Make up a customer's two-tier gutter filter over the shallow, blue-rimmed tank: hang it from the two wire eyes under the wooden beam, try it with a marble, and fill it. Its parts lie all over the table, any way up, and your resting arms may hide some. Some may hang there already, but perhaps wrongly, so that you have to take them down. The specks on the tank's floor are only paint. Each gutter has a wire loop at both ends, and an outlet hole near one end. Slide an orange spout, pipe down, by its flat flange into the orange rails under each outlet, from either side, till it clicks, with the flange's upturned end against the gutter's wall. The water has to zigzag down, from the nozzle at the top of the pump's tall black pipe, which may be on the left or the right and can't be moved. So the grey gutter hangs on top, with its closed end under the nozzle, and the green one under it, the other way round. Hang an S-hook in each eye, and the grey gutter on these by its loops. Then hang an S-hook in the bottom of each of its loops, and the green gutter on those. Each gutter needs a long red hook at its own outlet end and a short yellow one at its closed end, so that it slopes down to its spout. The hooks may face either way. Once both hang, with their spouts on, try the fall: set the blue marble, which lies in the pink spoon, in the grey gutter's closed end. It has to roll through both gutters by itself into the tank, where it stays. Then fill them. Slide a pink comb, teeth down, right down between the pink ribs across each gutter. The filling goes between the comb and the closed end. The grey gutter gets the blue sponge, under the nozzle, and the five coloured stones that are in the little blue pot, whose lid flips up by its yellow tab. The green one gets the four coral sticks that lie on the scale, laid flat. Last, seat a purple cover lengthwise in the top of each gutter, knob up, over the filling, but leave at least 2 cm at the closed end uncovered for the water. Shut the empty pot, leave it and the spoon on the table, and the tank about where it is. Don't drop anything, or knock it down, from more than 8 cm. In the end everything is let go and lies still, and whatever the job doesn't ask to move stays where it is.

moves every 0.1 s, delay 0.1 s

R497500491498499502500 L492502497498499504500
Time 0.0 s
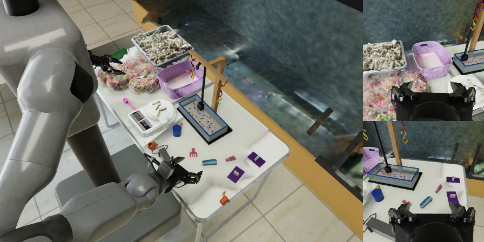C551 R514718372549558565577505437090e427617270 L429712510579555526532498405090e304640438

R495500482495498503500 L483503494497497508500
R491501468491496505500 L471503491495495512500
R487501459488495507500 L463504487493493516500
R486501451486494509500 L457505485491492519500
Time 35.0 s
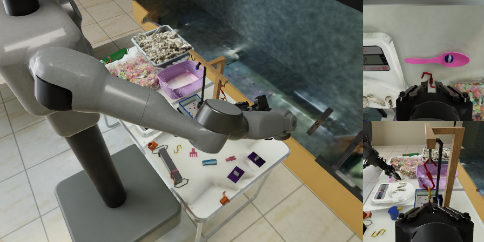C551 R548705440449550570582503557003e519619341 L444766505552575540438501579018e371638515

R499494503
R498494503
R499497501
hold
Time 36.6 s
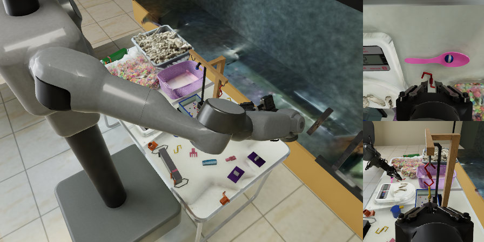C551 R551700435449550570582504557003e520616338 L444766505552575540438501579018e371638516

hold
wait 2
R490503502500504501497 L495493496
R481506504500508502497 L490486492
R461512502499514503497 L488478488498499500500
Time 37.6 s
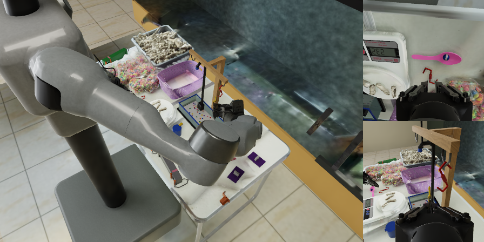C551 R535705442476548584597506524003e514611316 L439755500546582535430509571018e361630518

R447498527500528508497 L528461492477482498500
R453493533500528507497 L525464493477482499500
R454490538501527507497 L525464493477482499500
R457486544502526507497 L526463496477482499500
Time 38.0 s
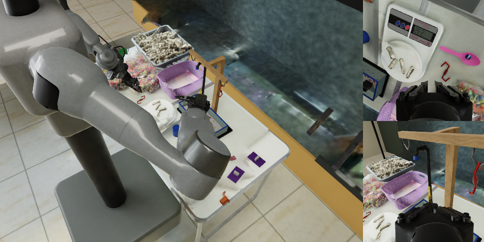C551 R521704452512548587597513479003e511615313 L447741495538591516414528543018e356622521

R460482549502526507497 L525464496477482499500
R469476553502523506497 L525465498478482500500e492495499
R476472554502520505497 L524466498477482500500e494498499
R487473548503516504497 L522467499477481500500
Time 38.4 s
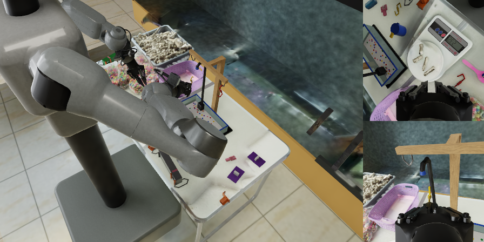C551 R513697468542549576580519443003e513630333 L456727491536593493407536507018e354618521

R490477542503512504497 L520469501478481501500
R495485528501509502497 L522467500478481501500
R495488521501506501497 L522467500478481501500
R497493512501503501497 L521468501478481501500
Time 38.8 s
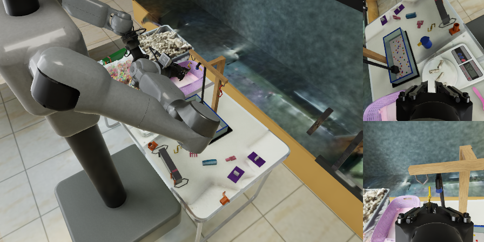C551 R510690480553550568568522431003e512638353 L464713488539587471410530470018e353617521

R498496506 L521469500477481501500
R501499501 L519471501478482501500
R501499501 L517473500480482501500
L514479500483485501500
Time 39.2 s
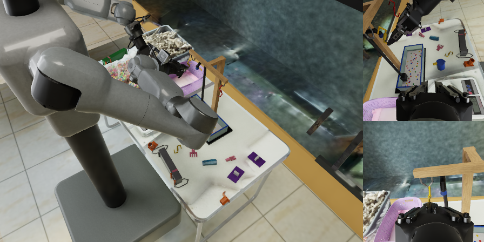C551 R510689483554550568567523430003e511639356 L473699486548575455421514440018e352617521

L512482500486488501500e497508497
L508488501490491501500e497508497
L507491499492494500500
L504497499496497501500
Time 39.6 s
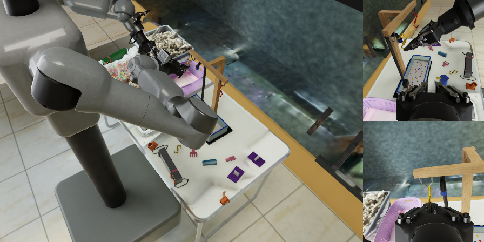C551 R510689483554550568567523430003e511639356 L477692485555567449432501427018e351618520

L502501501
hold
hold
hold
